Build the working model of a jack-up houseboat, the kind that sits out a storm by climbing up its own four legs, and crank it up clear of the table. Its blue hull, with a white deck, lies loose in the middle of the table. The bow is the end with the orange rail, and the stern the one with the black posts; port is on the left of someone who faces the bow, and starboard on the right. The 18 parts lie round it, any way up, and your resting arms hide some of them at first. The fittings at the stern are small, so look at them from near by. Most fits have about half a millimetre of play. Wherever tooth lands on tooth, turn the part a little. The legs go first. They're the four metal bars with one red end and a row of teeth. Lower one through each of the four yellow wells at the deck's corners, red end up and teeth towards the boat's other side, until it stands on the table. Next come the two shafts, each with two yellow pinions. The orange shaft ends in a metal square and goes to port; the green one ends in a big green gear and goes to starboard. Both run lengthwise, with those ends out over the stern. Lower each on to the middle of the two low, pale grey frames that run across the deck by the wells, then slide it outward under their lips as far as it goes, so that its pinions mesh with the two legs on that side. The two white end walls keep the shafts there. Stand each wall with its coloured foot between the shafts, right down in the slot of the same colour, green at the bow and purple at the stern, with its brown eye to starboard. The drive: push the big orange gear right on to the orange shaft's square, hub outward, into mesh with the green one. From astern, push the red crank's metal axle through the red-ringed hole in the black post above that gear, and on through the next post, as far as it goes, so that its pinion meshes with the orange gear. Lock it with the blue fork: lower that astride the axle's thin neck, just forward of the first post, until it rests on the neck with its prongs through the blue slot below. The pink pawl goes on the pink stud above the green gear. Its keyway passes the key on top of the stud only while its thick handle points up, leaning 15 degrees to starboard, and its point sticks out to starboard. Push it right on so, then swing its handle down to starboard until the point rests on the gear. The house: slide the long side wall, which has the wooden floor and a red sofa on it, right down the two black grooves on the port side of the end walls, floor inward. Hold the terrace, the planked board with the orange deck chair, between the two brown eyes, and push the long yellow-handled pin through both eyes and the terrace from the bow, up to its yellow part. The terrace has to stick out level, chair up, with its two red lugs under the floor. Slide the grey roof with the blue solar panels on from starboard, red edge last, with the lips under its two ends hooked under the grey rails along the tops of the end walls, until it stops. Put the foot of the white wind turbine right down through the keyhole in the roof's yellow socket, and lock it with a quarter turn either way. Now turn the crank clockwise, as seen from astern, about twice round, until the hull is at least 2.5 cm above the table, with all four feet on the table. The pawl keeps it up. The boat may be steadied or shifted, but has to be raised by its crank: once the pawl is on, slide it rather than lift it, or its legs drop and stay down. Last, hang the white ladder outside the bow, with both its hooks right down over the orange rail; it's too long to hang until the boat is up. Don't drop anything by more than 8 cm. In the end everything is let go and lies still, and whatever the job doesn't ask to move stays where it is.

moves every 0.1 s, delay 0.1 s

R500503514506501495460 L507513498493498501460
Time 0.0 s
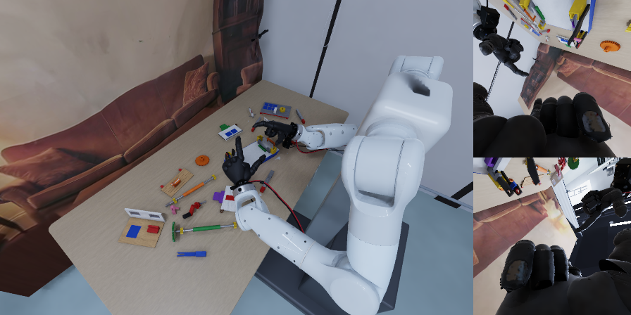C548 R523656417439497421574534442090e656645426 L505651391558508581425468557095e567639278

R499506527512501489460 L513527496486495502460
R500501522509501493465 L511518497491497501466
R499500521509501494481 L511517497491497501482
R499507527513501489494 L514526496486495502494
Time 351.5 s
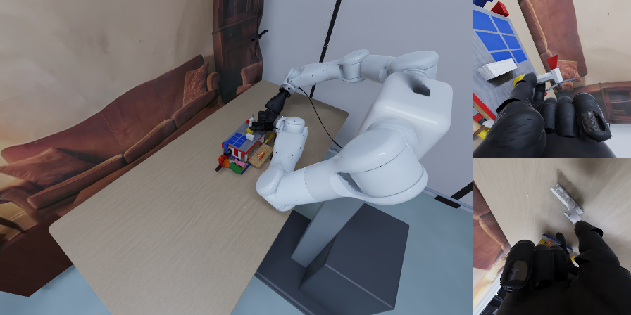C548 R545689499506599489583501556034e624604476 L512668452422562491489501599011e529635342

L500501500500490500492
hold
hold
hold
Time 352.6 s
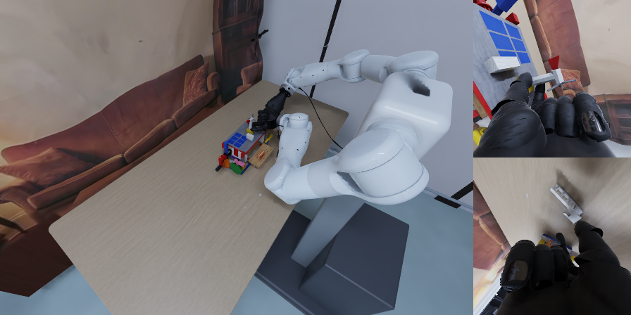C548 R545689499506599489583501556034e624604476 L512668452423562484481501598023e534636347

hold
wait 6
R501510499 L512497503
R502520498 L525494505
R502524496501500499500 L530486503501501497512
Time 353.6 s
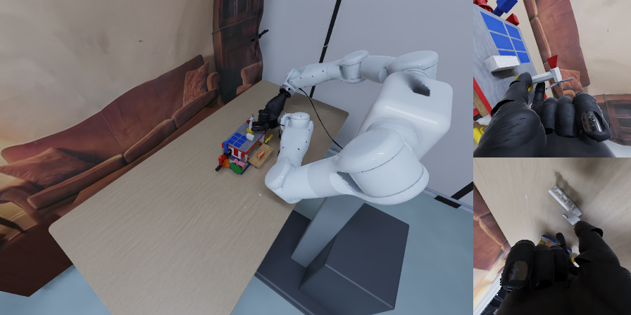C548 R546693499506599489583501555034e623605475 L517666453423562484480501598023e535637348

R502523497 L527479498501502495512
R501517498 L516471493502502493506
R501513498 L508467489503503492500
R500511499 L502465486503502492500
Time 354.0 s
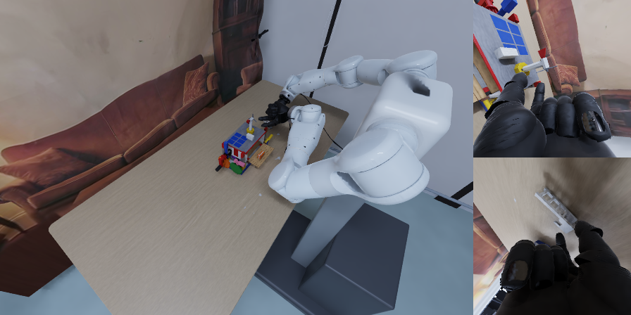C548 R546699498507599490583500555034e620609473 L524658451427567487483502599033e537637348

R500507499 L501479491502501495500
R499503499500499500488 L501479491503502494500
R499500500500499500488 L500475486502503491500
R499500500500500500495 L500466485503502490500
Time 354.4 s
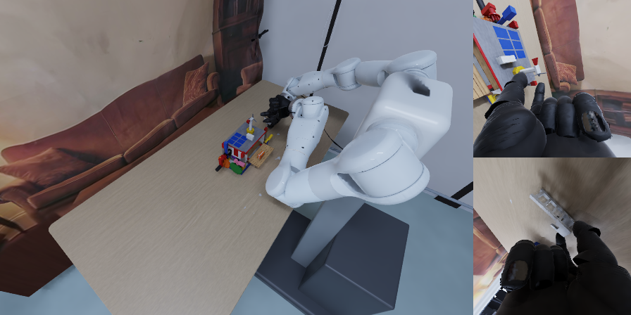C548 R547702498507599489583500556027e618610472 L525648447434575491487501599033e535638344

L498467483504503488500
L496469481505505485500
L494480486504502490500
R499500500500500500477 L493482486504502489500
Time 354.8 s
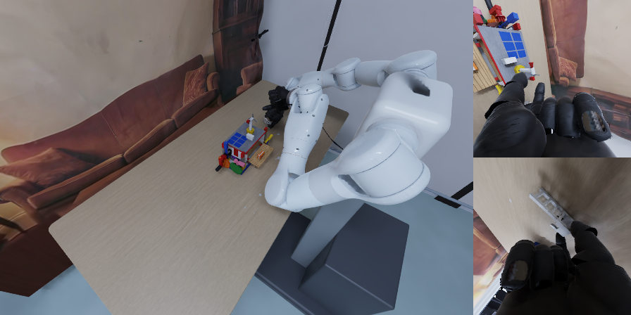C548 R547702498507599489583500556024e618611472 L524634439449586499492497600033e533639338

R499500500500500500477 L494482483504505484500e483495485
R499500500500500500486 L486479479506502483500e477493480
R500500500500500500486 L482480478506499485500
R500500500500500500486 L482486478506497484500
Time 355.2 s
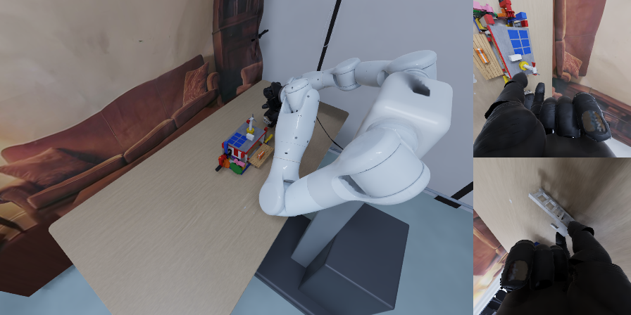C548 R547702498507599489583500556018e617611472 L523629433469595505497494600033e529639333

L481492477506494484500e492500474
L479497477506493483500e493500471
L478499478506493484500
L478504478506492484500
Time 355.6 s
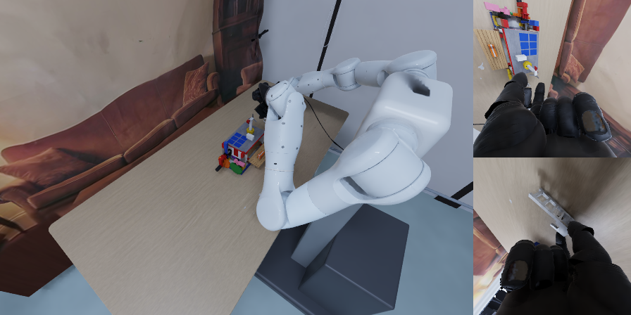C548 R546702498507599489583500556018e617611472 L516626424492599512488487598033e527639323

L478506478505491484500
L476510478505490485500
L476512479505489486500
L475518479504488485500
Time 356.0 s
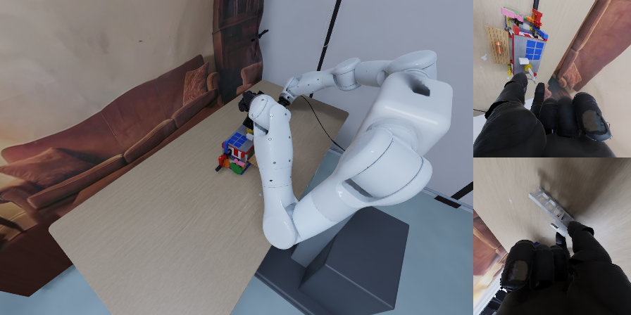C548 R547702498507599489583500556018e617611472 L507630415514597522470483594033e532642313

L475520481505487486500
L475523482505487487500
L476525483505489488500
L483519488504492492500
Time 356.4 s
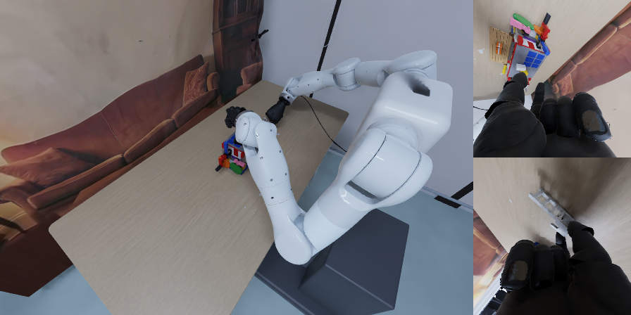C548 R547702498507599489583500556018e617611472 L498637409526591531454483587033e539645306

L484521490505492494500
L482525491507491494500
L482529490506491494500
L483529492506492495500
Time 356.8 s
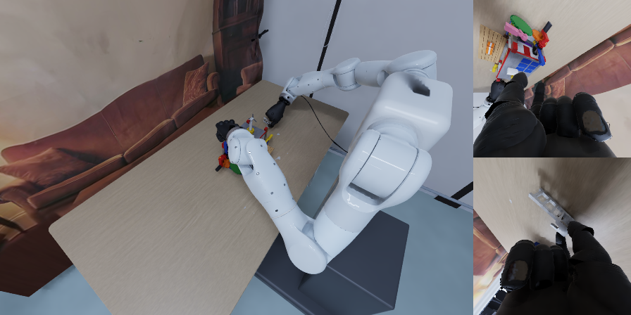C548 R547702498507599489583500556018e617611472 L491646405530585543443480580033e547647302

L482531493506492495500
L482534493506492495500
L489521495504495497500
L490522496503496497500
